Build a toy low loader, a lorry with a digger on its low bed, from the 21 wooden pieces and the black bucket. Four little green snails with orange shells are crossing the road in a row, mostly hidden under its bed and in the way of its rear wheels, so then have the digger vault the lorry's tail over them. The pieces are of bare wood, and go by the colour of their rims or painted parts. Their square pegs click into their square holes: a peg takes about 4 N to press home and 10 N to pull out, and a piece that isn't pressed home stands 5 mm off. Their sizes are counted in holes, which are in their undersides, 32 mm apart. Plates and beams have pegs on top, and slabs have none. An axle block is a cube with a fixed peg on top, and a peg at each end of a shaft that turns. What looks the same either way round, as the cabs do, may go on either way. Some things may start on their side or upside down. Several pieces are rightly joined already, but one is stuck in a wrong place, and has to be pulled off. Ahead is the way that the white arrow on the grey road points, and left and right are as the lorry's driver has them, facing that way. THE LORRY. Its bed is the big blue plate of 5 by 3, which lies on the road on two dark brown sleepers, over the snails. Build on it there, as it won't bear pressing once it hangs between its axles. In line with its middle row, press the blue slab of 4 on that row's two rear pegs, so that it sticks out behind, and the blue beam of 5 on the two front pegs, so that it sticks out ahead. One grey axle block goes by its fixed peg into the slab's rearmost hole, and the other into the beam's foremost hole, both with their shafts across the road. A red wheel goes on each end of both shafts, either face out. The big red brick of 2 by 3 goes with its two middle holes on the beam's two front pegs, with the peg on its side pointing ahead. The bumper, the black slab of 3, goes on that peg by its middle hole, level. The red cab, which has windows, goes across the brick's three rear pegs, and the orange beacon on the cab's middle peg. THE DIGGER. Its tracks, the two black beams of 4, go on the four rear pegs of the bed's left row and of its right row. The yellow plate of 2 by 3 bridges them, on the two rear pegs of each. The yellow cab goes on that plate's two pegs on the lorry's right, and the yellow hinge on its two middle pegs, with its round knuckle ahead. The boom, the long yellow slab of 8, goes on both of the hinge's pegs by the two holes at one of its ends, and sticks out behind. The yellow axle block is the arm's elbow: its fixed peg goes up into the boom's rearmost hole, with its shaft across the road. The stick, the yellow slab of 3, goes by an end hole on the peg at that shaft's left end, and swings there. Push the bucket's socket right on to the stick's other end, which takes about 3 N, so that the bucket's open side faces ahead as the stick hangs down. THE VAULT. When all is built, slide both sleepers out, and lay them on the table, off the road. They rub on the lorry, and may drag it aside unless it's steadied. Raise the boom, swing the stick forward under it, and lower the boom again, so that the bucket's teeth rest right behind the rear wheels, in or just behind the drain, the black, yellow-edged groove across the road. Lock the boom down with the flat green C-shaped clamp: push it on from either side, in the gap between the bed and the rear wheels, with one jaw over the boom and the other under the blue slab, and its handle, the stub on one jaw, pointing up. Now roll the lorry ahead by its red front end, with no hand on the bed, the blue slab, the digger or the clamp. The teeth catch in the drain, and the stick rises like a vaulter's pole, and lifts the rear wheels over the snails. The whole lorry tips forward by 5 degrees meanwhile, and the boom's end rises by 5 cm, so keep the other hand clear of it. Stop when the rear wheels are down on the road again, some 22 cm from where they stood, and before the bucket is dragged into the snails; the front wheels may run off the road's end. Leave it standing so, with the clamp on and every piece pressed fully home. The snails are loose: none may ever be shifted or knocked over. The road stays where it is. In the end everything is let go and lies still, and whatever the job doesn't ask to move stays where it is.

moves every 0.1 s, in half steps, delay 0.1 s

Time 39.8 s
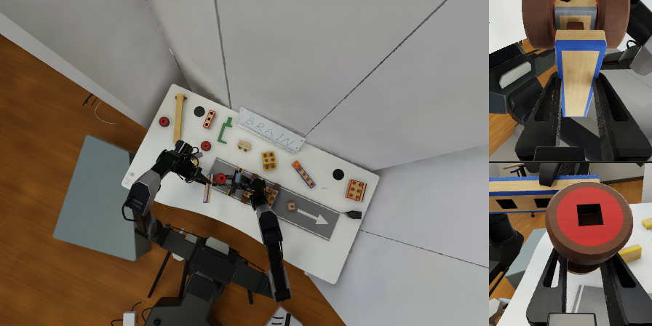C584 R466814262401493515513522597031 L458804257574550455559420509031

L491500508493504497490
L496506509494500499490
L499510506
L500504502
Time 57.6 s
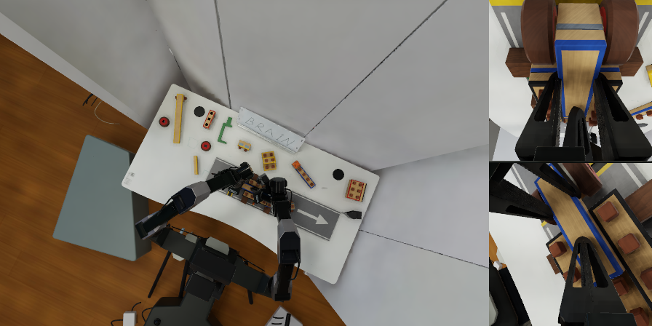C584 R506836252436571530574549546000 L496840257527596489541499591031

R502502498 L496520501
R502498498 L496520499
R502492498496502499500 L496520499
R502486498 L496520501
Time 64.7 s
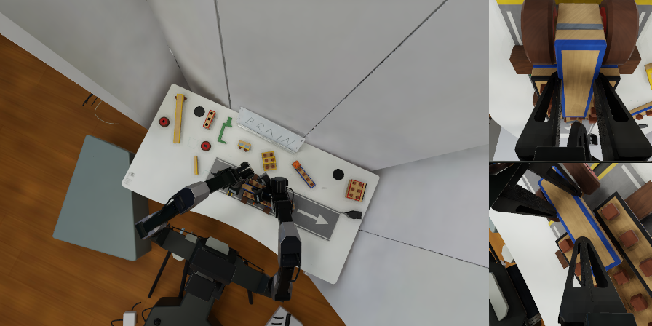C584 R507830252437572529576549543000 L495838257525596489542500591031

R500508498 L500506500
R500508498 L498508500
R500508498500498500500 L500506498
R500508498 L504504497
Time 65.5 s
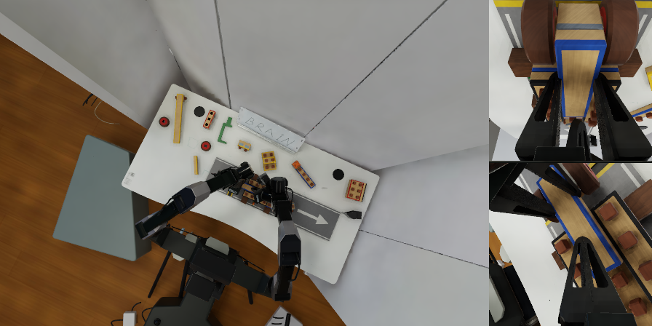C584 R507833252437572529576549544000 L495839257525596489541500591031

R500508498 L495500503
R500508498 L496502503
R500510498 L501500504
R500508498 L503498504
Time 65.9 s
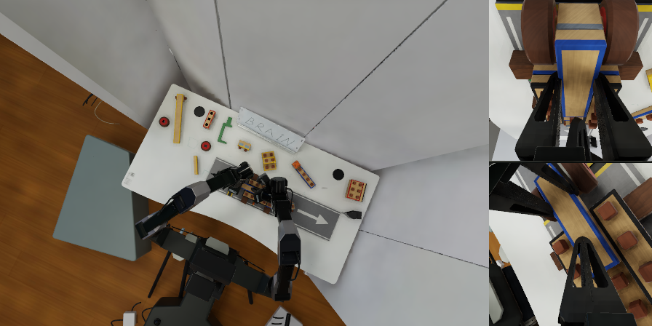C584 R507834252437572529576549544000 L495839257525596489541500591031

R500508498 L504500499
R500508498 L505498497
R500510498 L505496497
R500510498 L505494497
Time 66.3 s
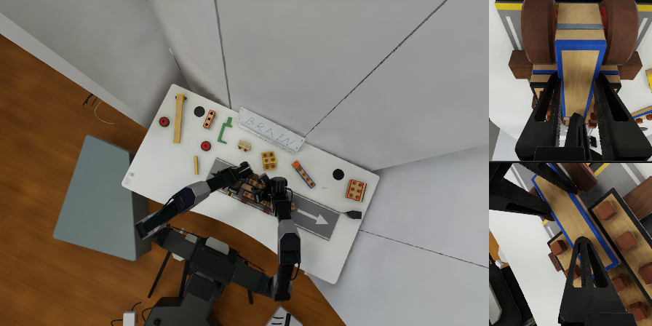C584 R507835252437572529576549544000 L495839257525596489541500591031

R500508498 L502498500
R500508498 L498502502
R500508498 L496510503
R500510498 L498516500
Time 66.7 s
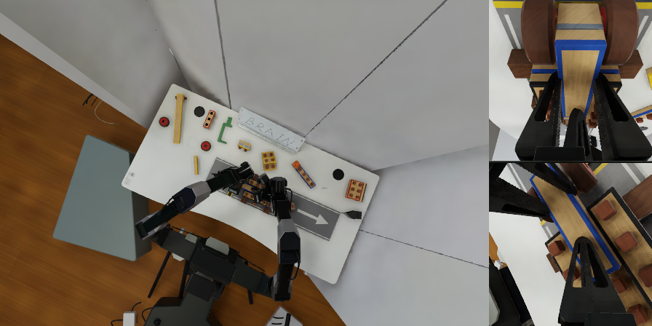C584 R506836252437572529576549544000 L495840257525596489541500591031

R505534487491500496500 L498514502
R512560477484502493500 L498508502
R511558475484502493500 L500506502
R517574462477504488500 L500506500
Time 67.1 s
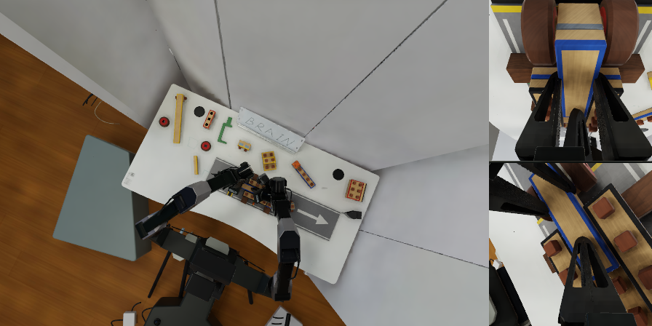C584 R507838252437573528576548544000 L495842257525596489541500591031

R522590449469504486500 L500506500
R521584451469504486500 L498504500
R521580453471504488500
R512556467480502492500
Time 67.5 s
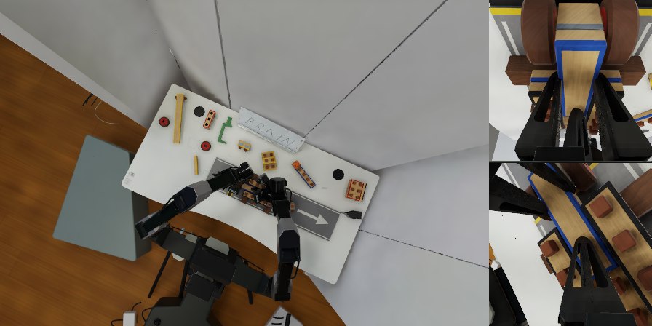C584 R507839252438573528576548543000 L495842257525596489541500591031

R504538479487500497500
R502534481489500498500
R500522488494500499500
R496510493496498501500
R496504499498498502500
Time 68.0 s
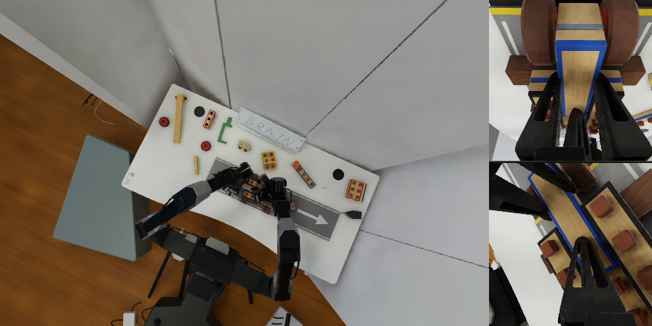C584 R507839252438573529576548544000 L495842257525596489541500591031

R496498501501498504500
R496498503
R498492500
R498488498
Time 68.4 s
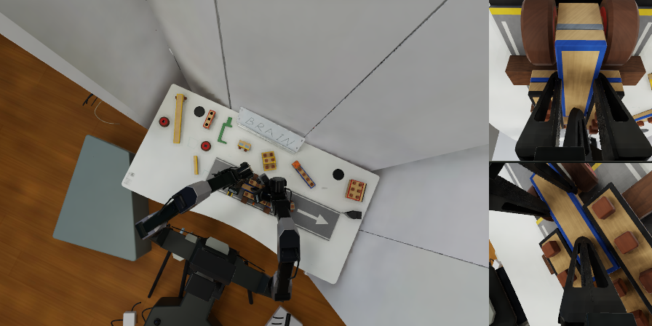C584 R506838252437572528575549544000 L495842257525596489541500591031

R500484500
R500480500
R500478502
R500484500
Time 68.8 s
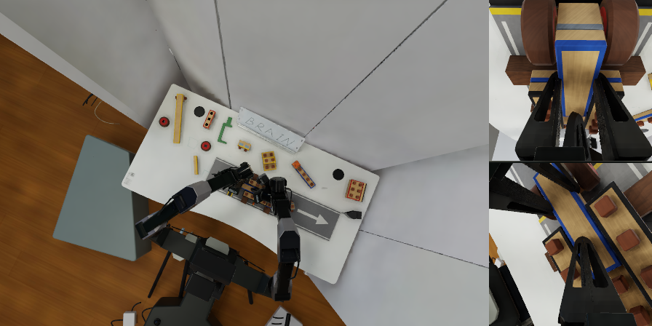C584 R506836251437573527575549543000 L495842257525596489541500591031

R500490502
R498494500
R498496500
hold
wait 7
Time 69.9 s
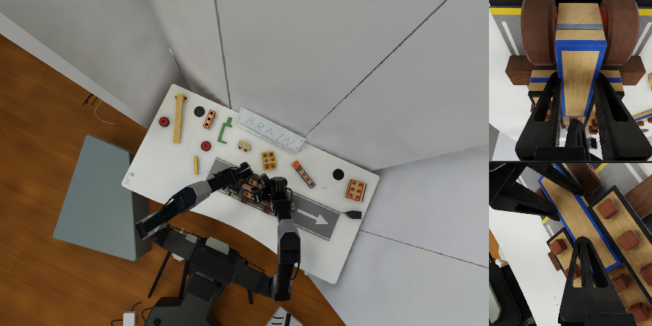C584 R506835252437572528575549544000 L495842257525596489541500591031

hold
R513476503504502499500 L500500500500500500514
R526452509508502498500 L500500500500500500510
R549462521516500497540 L498476502500500498508
R568486531522500496540 L498450502
R573510528517502494536 L501434504501500494500
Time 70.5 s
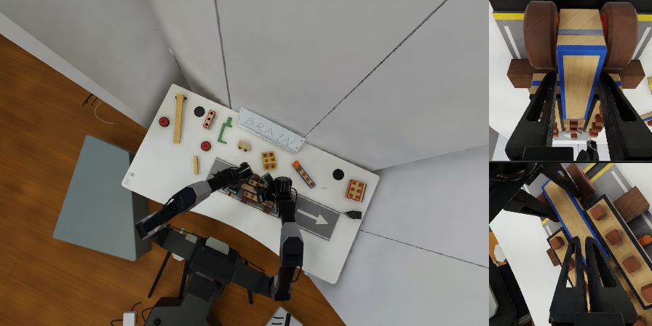C584 R514828255438570534576543550029 L493841257523597489541501591040

R573518526515502495516 L509428513505506485500
R571518528517502494505 L511432516508512478500
R573514530519502494500 L512434520507512476500
R573514530519502494500 L513440522509510474506
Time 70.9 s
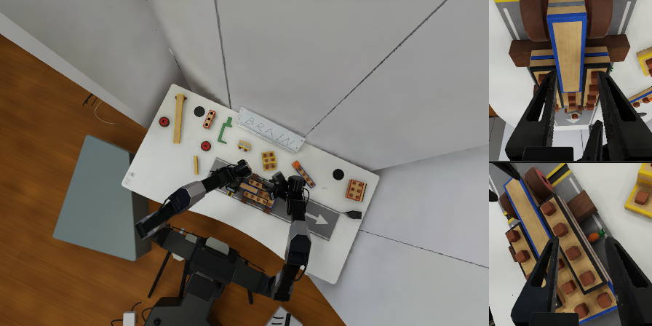C584 R527830260440568543577533554045 L495830260532594491546493588040

R573514530519502494500 L512448520509512474506
R573516528519502494500 L510452518507512474500
R573518528520502496500 L510452518507512476500
R575518528520502496500 L510452520509512476500
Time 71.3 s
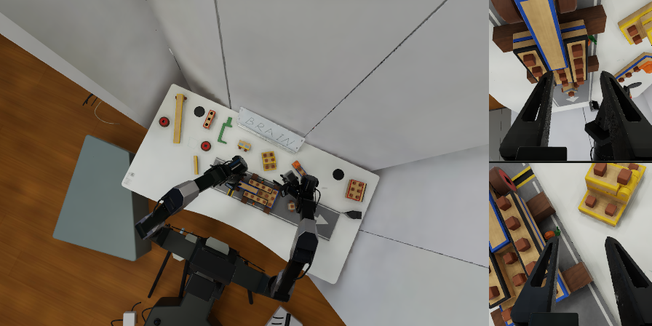C584 R541831266443563553578522558045 L497823264545589493552481583045

R575518528517502494500 L512454520509512476500
R573518528517502494500 L512452520509512474500
R573518528519502494500 L510450520509514472500
R566518523515502495500 L508456519509512476500
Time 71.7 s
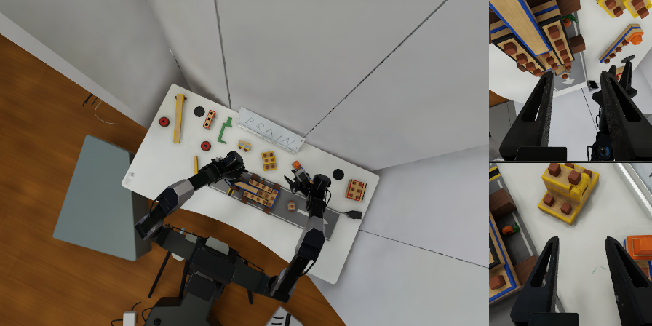C584 R554832271445557562579510561045 L500816267558581493555467577045

R559520521512502498500 L508456519510510478500
R551518520512500498500 L509458514508512478500
R544518518511500496500 L509460514506512480500
R535516511507500496500 L507468513505508485500
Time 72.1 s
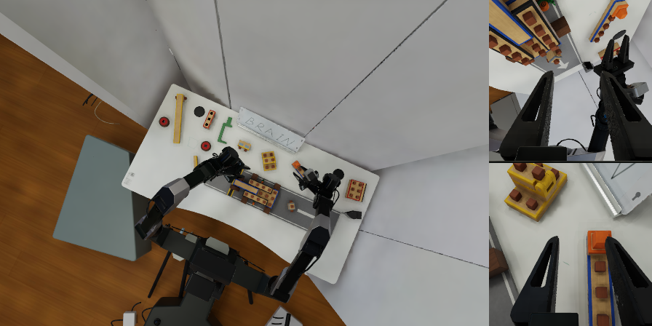C584 R564834275447552567579502561045 L501810271567573492556457571045

R518520511 L506478507502504489500
R508522511502502500500 L502486502501502494500
R502526510 L502488498
R500524508 L502488498
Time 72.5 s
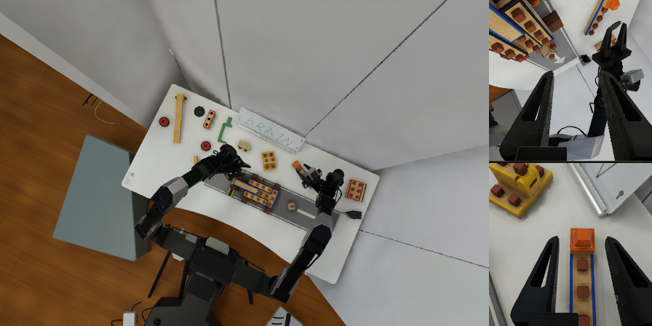C584 R567836278448550569579499561045 L501809272570571492555454570045

R499524506 L502490498
R500522508 L502490498
R498520509502500500500 L502490498
R497516507 L502488498
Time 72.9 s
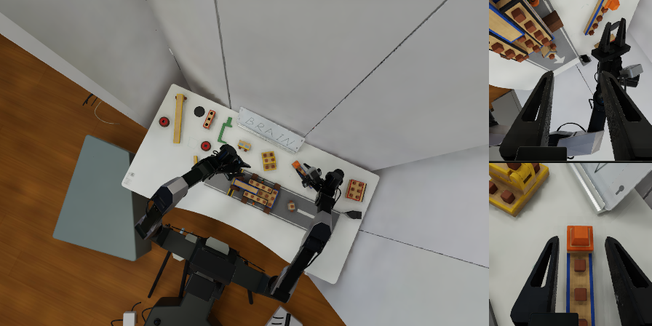C584 R567839279448550569579499561045 L501809272570571492555454570045

R496512503 L502488498
R498510498 L502488498
R498508498 L502488498
R498506500 L502488498
